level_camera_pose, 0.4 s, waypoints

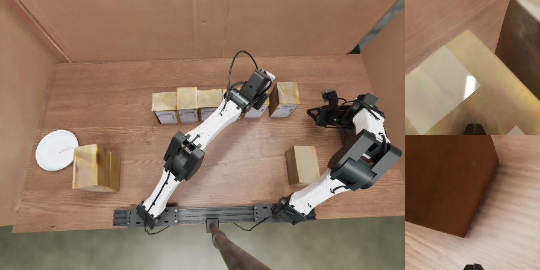R 445 811 379, -49 70 52, 87 31 39, 0. L 217 753 435, 47 71 53, 76 0 -66, 0. Camera 908, -1 95 32, 100 1 0
R611703345451570552587531539000 L554688359547571553576500434000

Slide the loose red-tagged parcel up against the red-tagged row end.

R611710358432548556573534559000 L553690358545573552576499435000
